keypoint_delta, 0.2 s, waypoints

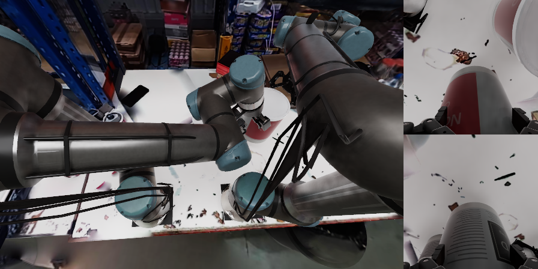R 321 531 466, -34 91 -25, 58 0 -81, 88. L 212 531 387, 34 91 25, -59 0 81, 88. Camera 757, 3 86 51, 100 -3 0

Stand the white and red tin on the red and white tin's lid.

R486442502498500500498500500 L489438506501498502502498502
